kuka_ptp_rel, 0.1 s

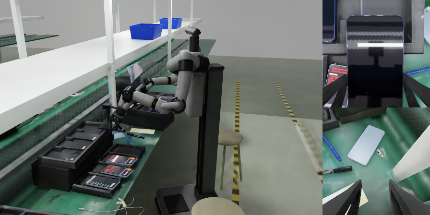R joints 38 54 27 -142 26 38 -32, 434 -241 162, 61 44 -65, 61 -79 4, 39. L joints -15 21 -20 -110 39 82 14, 547 107 185, 40 -17 -90, -43 -90 -2, 76. Torso joints 693. Base. Camera 619 1730 883, -20 -92 -34, -98 22 0

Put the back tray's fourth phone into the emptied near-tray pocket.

R: GRIP(39.6)
L: PTP_REL {A1 2.36, A2 2.31, A3 1.65, A4 -4.03, A5 1.01, A6 1.02, A7 0.18}
L: GRIP(59.9)
